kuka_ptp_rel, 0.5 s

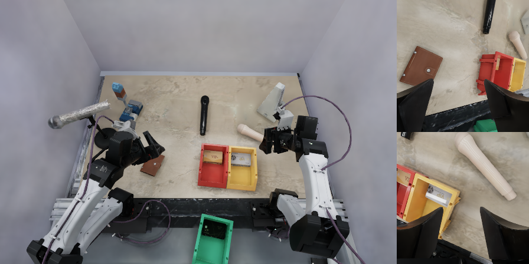R joints -12 54 45 -47 -28 -17, 233 -277 152, 58 36 -73, 32 -93 -20, 66. L joints -23 36 36 -40 2 -42, 193 192 165, 69 -34 -64, 8 -85 53, 86. Camera -152 13 951, 48 0 -88, 0 -100 0

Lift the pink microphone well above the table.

R: PTP_REL {A1 -1.90, A2 20.64, A3 10.39, A4 -5.97, A5 -1.24, A6 -25.92}
R: GRIP(65.6)
